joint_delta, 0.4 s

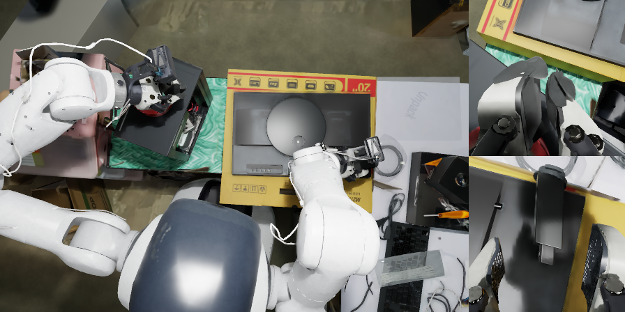R joints -115 98 93 -127 159 23 -38, 361 -382 231, 27 -71 -65, -88 -45 12, 56. L joints 113 19 -143 -115 -32 -20 -53, 390 153 454, 32 -67 -67, -87 -49 8, 0. Camera 236 -35 1182, 5 3 -100, 25 -97 -2

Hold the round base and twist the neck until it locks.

R472478488494502443452500
